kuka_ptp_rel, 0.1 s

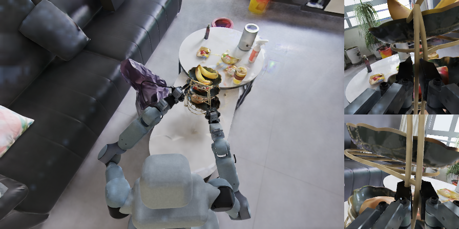R joints -71 64 35 125 13 -16 1, 554 -266 215, 98 10 15, 6 -97 25, 8. L joints 11 -68 14 -107 -40 34 -1, 590 -148 341, 65 -76 2, -73 -64 -25, 8. Camera -83 -26 1213, 48 -1 -87, -5 -100 -2

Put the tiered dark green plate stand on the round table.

R: PTP_REL {A1 2.33, A2 -0.47, A3 -0.08, A4 -1.24, A5 0.49, A6 -0.81, A7 -0.57}
R: GRIP(0.0)
L: PTP_REL {A1 -2.45, A2 0.29, A3 1.73, A4 2.03, A5 -1.92, A6 -1.76, A7 -0.70}
L: GRIP(0.0)
